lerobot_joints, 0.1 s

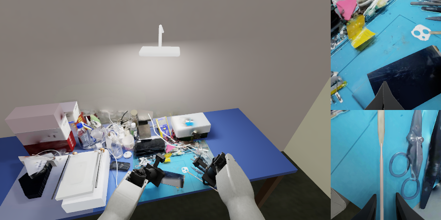R joints -16 0 4 74 70 -40 77, 624 -136 14, 17 21 -96, 79 -61 0, 24. L joints 12 17 -23 -81 4 36 24, 653 93 42, 59 -45 -67, -61 -79 0, 0. Torso joints -240. Base. Camera 155 60 807, 81 2 -59, 2 -100 -1
{"right_j1.pos": -16.1, "right_j2.pos": 0.4, "right_j3.pos": 4.0, "right_j4.pos": 74.4, "right_j5.pos": 69.8, "right_j6.pos": -40.0, "right_j7.pos": 77.0, "right_grip.pos": 26, "left_j1.pos": 11.7, "left_j2.pos": 17.2, "left_j3.pos": -22.6, "left_j4.pos": -81.4, "left_j5.pos": 4.2, "left_j6.pos": 35.8, "left_j7.pos": 23.8, "left_grip.pos": 0, "t1.pos": -240.2, "forward.pos": 0.0, "left.pos": 0.0, "turn_left.pos": 0.0}

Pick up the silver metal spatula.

{"right_j1.pos": -16.1, "right_j2.pos": 0.4, "right_j3.pos": 4.4, "right_j4.pos": 74.4, "right_j5.pos": 70.1, "right_j6.pos": -40.3, "right_j7.pos": 77.6, "right_grip.pos": 0, "left_j1.pos": 11.7, "left_j2.pos": 17.2, "left_j3.pos": -22.6, "left_j4.pos": -81.4, "left_j5.pos": 4.2, "left_j6.pos": 35.8, "left_j7.pos": 23.8, "left_grip.pos": 0, "t1.pos": -240.2, "forward.pos": 0.0, "left.pos": 0.0, "turn_left.pos": 0.0}
